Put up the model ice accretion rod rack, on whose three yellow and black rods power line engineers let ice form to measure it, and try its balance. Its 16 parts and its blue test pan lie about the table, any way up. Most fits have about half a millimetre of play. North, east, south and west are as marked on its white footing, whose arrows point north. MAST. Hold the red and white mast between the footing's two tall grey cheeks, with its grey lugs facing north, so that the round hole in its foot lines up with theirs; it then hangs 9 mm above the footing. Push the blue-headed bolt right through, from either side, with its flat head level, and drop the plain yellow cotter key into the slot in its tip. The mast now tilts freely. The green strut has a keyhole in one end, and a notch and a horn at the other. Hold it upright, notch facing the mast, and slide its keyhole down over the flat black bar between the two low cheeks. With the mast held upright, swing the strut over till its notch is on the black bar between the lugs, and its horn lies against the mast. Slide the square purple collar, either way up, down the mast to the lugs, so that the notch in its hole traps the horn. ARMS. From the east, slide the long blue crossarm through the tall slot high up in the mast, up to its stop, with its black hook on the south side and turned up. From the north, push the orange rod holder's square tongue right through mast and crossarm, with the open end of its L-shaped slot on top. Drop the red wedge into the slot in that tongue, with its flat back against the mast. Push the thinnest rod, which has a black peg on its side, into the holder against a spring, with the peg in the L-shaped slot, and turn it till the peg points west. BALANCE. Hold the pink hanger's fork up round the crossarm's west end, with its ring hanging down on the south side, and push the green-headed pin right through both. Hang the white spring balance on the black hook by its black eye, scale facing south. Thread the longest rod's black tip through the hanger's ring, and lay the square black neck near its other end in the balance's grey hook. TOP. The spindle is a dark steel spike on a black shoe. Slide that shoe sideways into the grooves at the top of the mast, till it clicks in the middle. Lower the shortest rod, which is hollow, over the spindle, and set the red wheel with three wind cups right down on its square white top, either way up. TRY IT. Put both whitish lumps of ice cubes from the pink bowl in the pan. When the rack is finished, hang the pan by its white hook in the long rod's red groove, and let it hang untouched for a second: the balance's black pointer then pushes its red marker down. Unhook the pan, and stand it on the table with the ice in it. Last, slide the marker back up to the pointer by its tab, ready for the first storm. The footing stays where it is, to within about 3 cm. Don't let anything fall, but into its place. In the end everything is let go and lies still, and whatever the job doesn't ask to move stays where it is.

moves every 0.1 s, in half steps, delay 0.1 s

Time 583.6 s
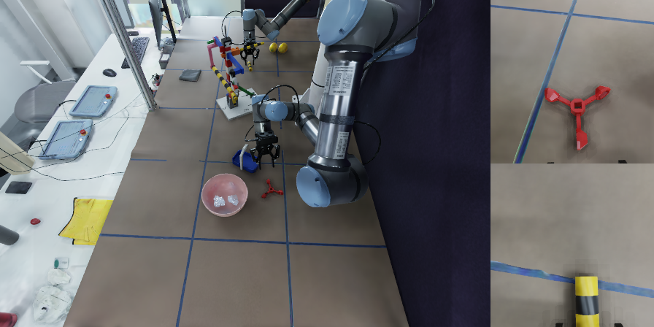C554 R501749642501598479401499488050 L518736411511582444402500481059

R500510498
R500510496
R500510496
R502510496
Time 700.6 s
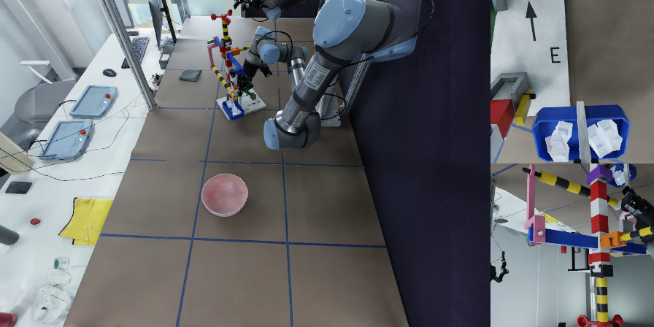C554 R486634584450522416586499448044 L485709511462590480545499411011

L502516500
L504514500
L504514500
L504512500
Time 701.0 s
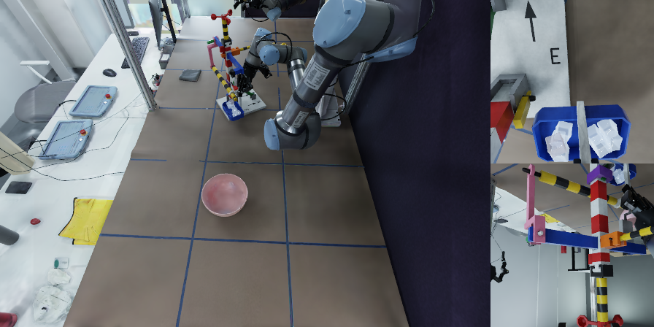C554 R486634584450522416586499448044 L485711511462590480545499411011

L504512500
L502512500
L502512500
L502512498
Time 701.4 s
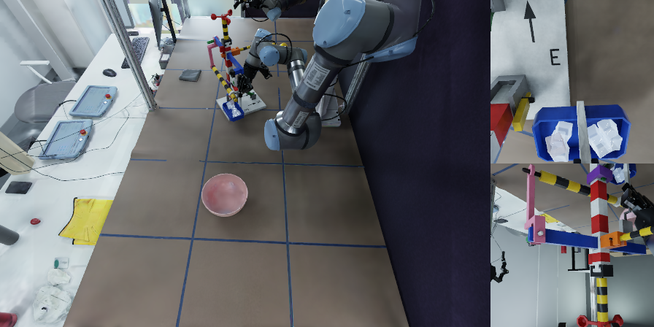C554 R486634584450522416586499448044 L485712512462590480545499411011

L504510498
L504510498
L504510500
L504512500
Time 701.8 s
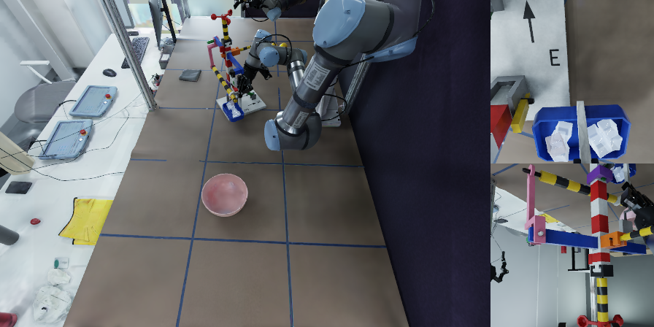C554 R486634584450522416586499448044 L485712511462590480545499411011

L504510500
L504510500
L502508500
L502506500
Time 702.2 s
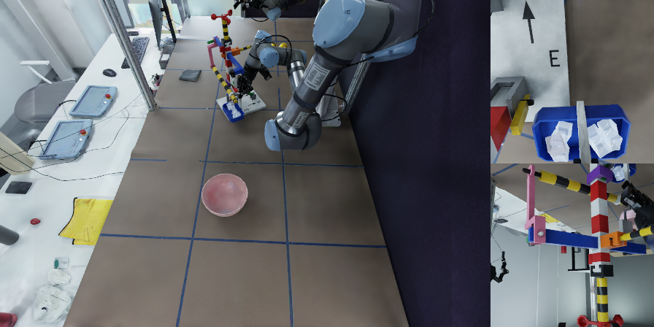C554 R486634584450522416586499448044 L485713511462590480545499411011

L502504500
L504504500
L504504500
L502502500
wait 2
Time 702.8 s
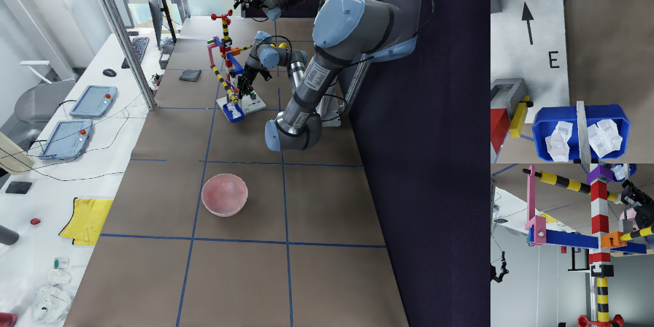C554 R486634584450522416586499448044 L486714511462590480544499410011

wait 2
L500500500500500502535
L500500500500500502536
L500500500500500502535
L500498500500500500536
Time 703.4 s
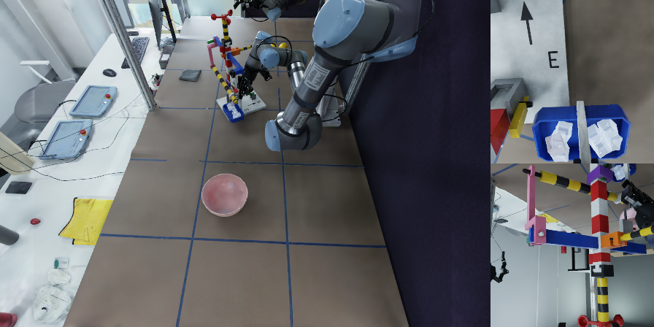C554 R486634584450522416586499448044 L486714511461590480544499410016

L500498500500500500524
L500498500500500500509
hold
hold
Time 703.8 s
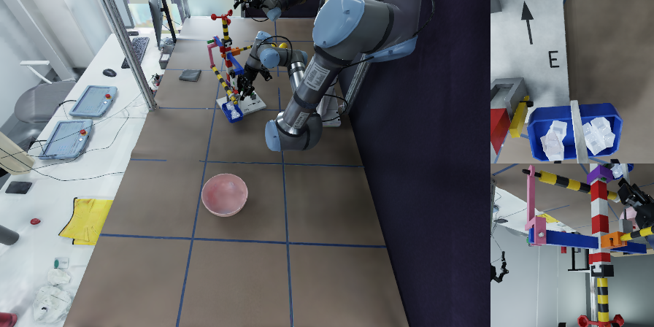C554 R486634584450522416586499448044 L486714511461590480544499410046

hold
hold
hold
hold
hold
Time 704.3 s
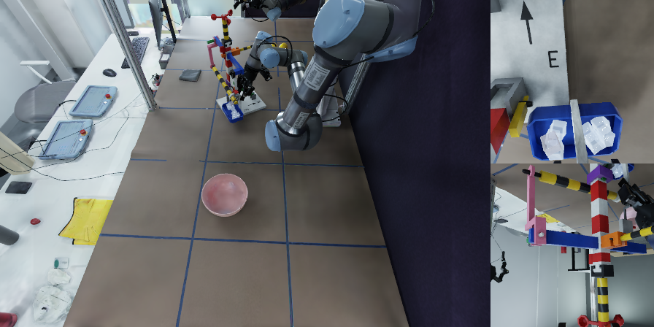C554 R486634584450522416586499448044 L486714511461590480544499410046

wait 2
L500502500
L500504500
L500506500
L500508500
L500508500
L500508498
L502506498
